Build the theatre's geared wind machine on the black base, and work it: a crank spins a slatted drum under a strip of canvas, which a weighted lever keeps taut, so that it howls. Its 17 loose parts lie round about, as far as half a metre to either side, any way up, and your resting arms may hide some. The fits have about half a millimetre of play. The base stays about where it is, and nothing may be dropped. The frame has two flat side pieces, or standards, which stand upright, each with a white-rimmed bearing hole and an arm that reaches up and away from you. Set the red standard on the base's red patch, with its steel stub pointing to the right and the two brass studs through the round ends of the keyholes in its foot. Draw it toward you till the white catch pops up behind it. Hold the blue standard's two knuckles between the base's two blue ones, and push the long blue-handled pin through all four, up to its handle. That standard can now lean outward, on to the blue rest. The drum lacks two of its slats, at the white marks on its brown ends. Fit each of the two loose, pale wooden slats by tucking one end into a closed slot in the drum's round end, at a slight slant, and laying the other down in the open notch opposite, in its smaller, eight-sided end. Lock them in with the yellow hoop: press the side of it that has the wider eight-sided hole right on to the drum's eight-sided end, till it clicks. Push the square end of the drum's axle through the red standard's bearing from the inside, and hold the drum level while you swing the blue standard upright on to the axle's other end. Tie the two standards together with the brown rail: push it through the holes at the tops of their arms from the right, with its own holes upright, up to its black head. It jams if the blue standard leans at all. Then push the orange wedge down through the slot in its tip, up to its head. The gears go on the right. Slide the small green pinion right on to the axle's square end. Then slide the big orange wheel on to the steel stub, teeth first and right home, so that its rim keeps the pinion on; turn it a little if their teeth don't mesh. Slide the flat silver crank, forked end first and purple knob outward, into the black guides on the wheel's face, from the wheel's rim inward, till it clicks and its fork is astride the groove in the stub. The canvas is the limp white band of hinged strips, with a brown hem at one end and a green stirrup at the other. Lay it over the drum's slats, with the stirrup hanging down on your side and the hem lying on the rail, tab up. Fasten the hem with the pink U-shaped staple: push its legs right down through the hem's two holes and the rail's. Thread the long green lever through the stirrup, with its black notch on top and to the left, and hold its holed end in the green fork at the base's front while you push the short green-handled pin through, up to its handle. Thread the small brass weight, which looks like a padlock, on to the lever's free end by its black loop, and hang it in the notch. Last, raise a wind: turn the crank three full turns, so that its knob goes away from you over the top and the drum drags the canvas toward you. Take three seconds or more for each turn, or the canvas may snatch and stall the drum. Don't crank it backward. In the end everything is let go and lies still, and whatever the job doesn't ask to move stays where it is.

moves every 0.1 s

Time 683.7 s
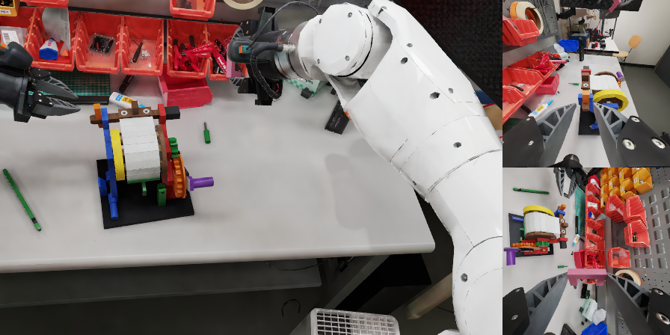C552 R514623400455566560493431572055e574577281 L445663397583550524530497405026e400615302

R481492495496513513490
R481494495497512512490
R481496496497512512490
R481497495496513512490
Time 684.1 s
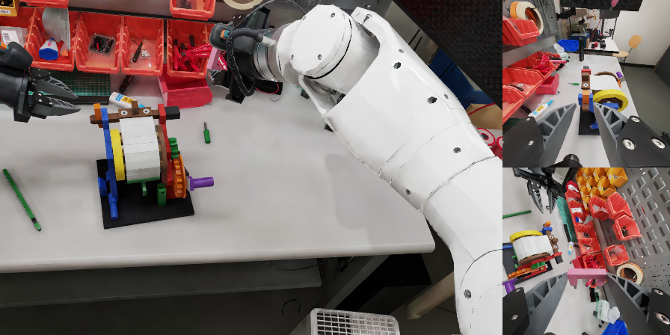C552 R507621399455561565520436574055e574576279 L445663397583550524530497405026e400615302

R480499496496513512490
R479500497496512512490e501501503
R480504497496512512490e501502505
R480505498496512513490
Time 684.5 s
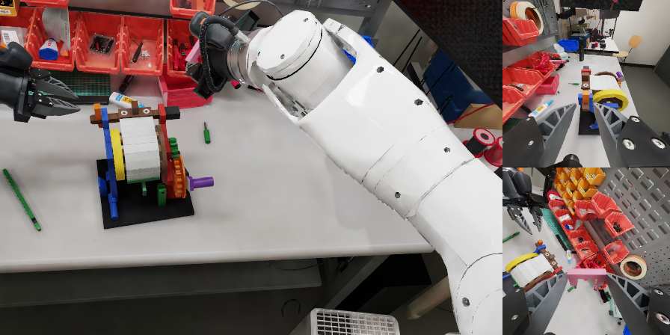C552 R499621399458556571546446570055e573576280 L445663397583550524530497405026e400615302

R481508498496512513490
R480509499496512512490
R480512498495513512490
R479513499496513512490
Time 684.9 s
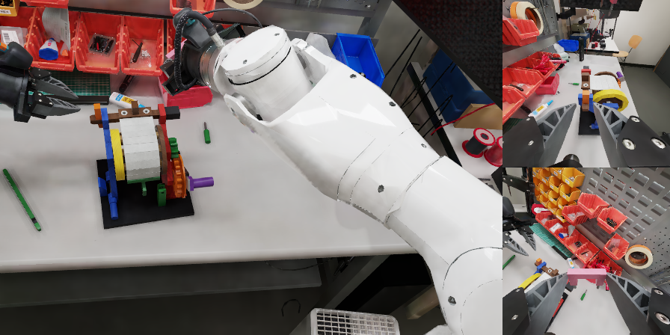C552 R492623399462552576569461561055e570576283 L445663397583550524530497405026e400615302

R479516500496512512490
R479518500495512512490
R479520501495512512490
R478521502496512511490
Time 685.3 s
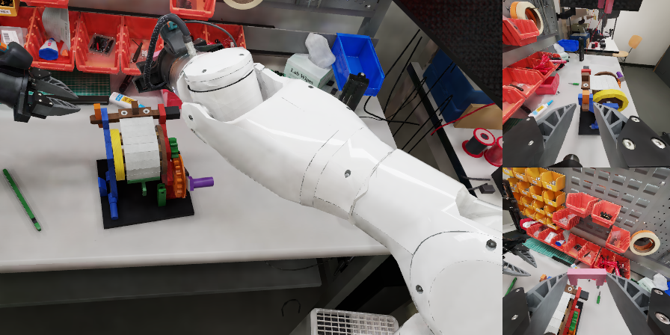C552 R484629400467550580585479548055e564576287 L445663397583550524530497405026e400615302

R478527504496511510490
R477532505496510510490
R486523503497506506490
R488524502498504503490e496512521
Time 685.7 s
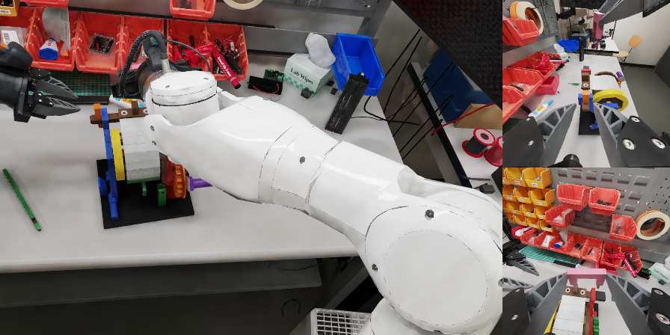C552 R478638402471549582592491538055e557578294 L445663397583550524530497405026e400615302

R487524506499505505490e496516526
R485530504497504505490
R489526503498503503490
R491520503499502502490
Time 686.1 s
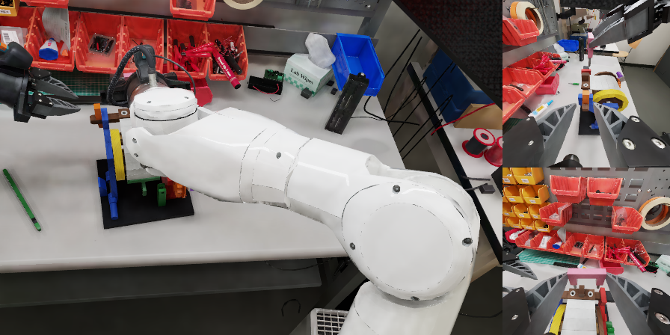C552 R473647404473549583595497532055e555583301 L445663397583550524530497405026e400615302

R494517502e501514517
R495513502499501501490e504515517
R495512502499501503490
R498506502
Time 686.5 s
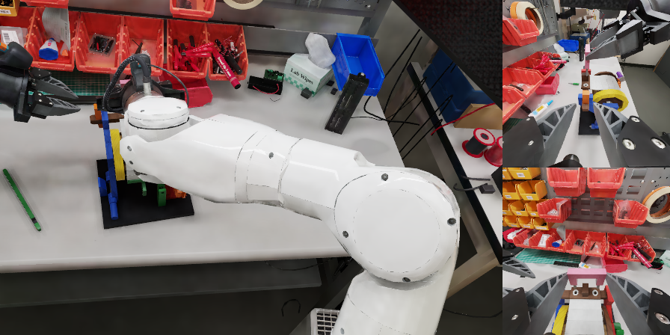C552 R471652405473549583595500531055e555587306 L445663397583550524530497405026e400615302

R499506501
R499507501
R499509500e502509509
R498509500499501500490e503510510
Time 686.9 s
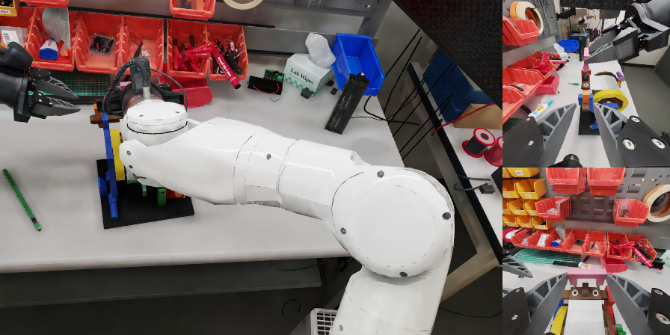C552 R471655405474549583595500530055e555589308 L445663397583550524530497405026e400615302

R498508500
R499504501
hold
hold
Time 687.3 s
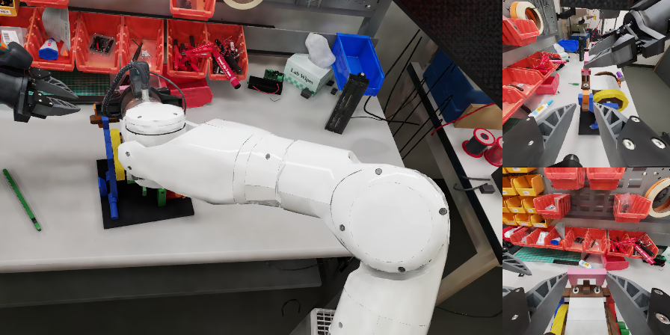C552 R471656405474550583596500530055e555590309 L445663397583550524530497405026e400615302

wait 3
R499502500
R499504499
R500506499
R500507499500499499490
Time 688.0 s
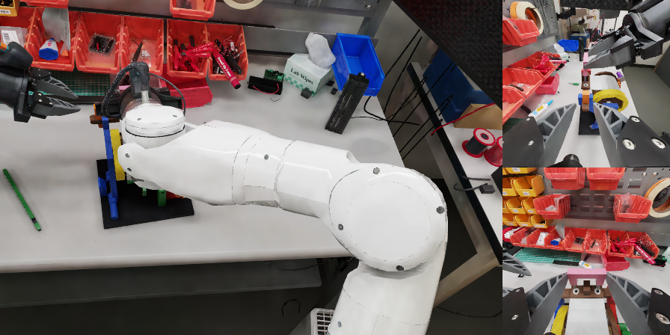C552 R471657405474549583596500530055e555591310 L445663397583550524530497405026e400615302

R500507499
R499506498
R500505498
R500505499
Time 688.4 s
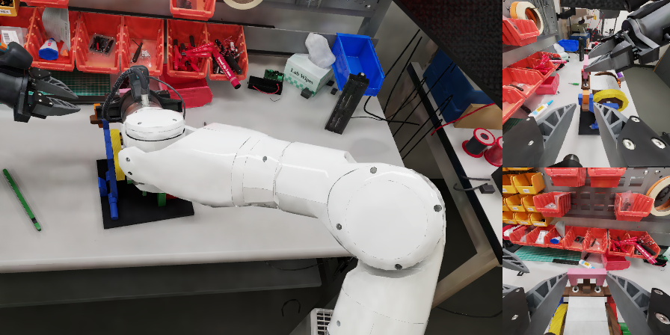C552 R471659405474549583595500530055e555591310 L445663397583550524530497405026e400615302

R500504499
R500504499e503505504
R499504499e503505504
R500505499
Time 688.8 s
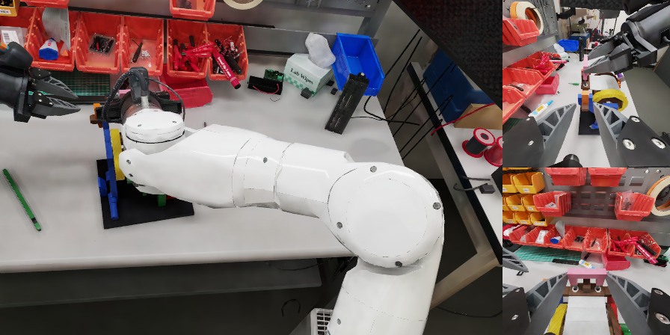C552 R470660405474549583595500530055e555593311 L445663397583550524530497405026e400615302

R501506498
R501504499
R501505499
R501505500
